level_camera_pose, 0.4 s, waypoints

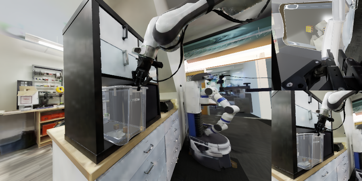R 11 -35 495, -34 90 28, 70 44 -56, 16. Camera 243, 0 -4 100, 100 6 0
R503491374466590528570544444016

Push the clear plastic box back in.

R501491374466591526572542445000
